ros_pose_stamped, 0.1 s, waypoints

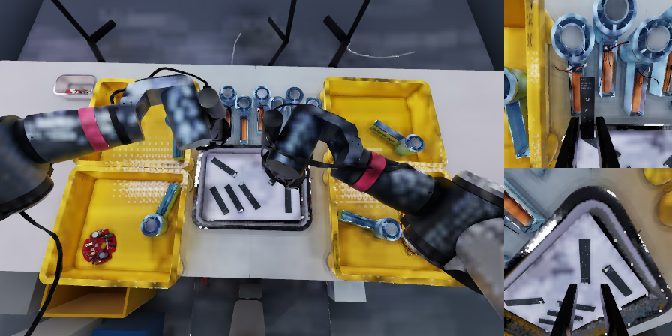R 286 -86 52, 0 0 -100, -63 -78 0, 29. L 407 118 67, 30 0 -95, 1 -100 0, 19. Camera 137 -11 622, 28 1 -96, 3 -100 0
right_pose: {position: {x: 0.2864, y: -0.0861, z: 0.0521}, orientation: {x: -0.942, y: 0.335, z: 0.001, w: 0.001}}
right_gripper: {position: 0.0292}
left_pose: {position: {x: 0.4072, y: 0.1182, z: 0.0675}, orientation: {x: -0.988, y: -0.004, z: -0.152, w: 0.001}}
left_gripper: {position: 0.0187}

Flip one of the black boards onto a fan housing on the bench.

right_pose: {position: {x: 0.2862, y: -0.0858, z: 0.0521}, orientation: {x: -0.942, y: 0.336, z: 0.002, w: 0.002}}
right_gripper: {position: 0.0293}
left_pose: {position: {x: 0.4221, y: 0.1316, z: 0.0532}, orientation: {x: -0.989, y: -0.008, z: -0.148, w: -0.002}}
left_gripper: {position: 0.0000}
